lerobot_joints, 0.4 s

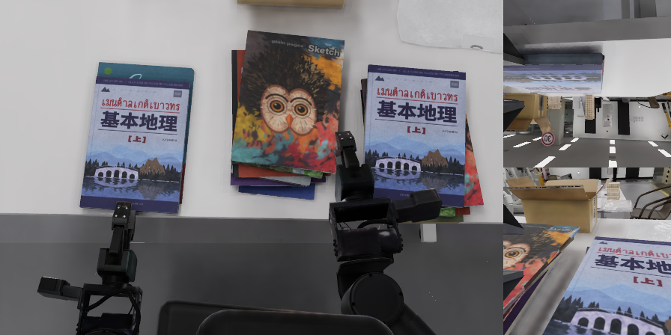R joints 6 -22 43 -107 -103 -35 -23, 422 -104 116, 85 16 -50, -49 -10 -87, 37. L joints 28 33 -34 -92 128 -31 -40, 282 276 38, 99 2 -16, 16 0 99, 36. Camera 138 31 1152, 22 2 -98, 9 -100 0
{"right_j1.pos": 6.2, "right_j2.pos": -22.5, "right_j3.pos": 42.5, "right_j4.pos": -107.1, "right_j5.pos": -103.2, "right_j6.pos": -35.3, "right_j7.pos": -23.1, "right_grip.pos": 34, "left_j1.pos": 27.7, "left_j2.pos": 33.1, "left_j3.pos": -33.7, "left_j4.pos": -92.1, "left_j5.pos": 128.1, "left_j6.pos": -30.9, "left_j7.pos": -40.1, "left_grip.pos": 34}

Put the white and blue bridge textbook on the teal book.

{"right_j1.pos": 6.2, "right_j2.pos": -22.5, "right_j3.pos": 42.5, "right_j4.pos": -107.1, "right_j5.pos": -103.2, "right_j6.pos": -35.3, "right_j7.pos": -23.1, "right_grip.pos": 34, "left_j1.pos": 25.5, "left_j2.pos": 32.7, "left_j3.pos": -33.7, "left_j4.pos": -91.2, "left_j5.pos": 128.2, "left_j6.pos": -30.6, "left_j7.pos": -38.5, "left_grip.pos": 35}
